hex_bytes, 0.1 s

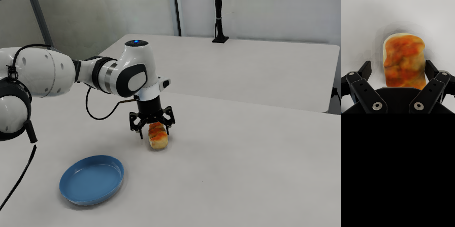R -149 716 942, -1 100 1, 100 1 9, 87. Camera 736, -7 55 83, 99 13 0

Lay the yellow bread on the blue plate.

800800800800800800002
